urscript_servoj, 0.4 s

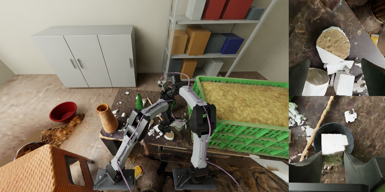R joints 8 120 109 -48 -25 -35, 489 -108 144, 41 48 -77, 76 -65 0, 34. L joints -43 131 115 -80 34 93, 263 -112 76, -44 -35 -82, -69 72 6, 86. Camera -106 49 802, 70 1 -71, 0 -100 -1
servoj([0.1411, 2.0868, 1.9024, -0.8354, -0.4327, -0.6039]) # right
rq_move(155) # right
servoj([-0.7570, 2.2890, 2.0132, -1.3899, 0.5964, 1.6308]) # left
rq_move(3) # left

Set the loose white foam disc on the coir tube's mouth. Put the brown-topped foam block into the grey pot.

servoj([0.1497, 2.0871, 1.9041, -0.8350, -0.4337, -0.5894]) # right
rq_move(212) # right
servoj([-0.7570, 2.2890, 2.0132, -1.3906, 0.5972, 1.6309]) # left
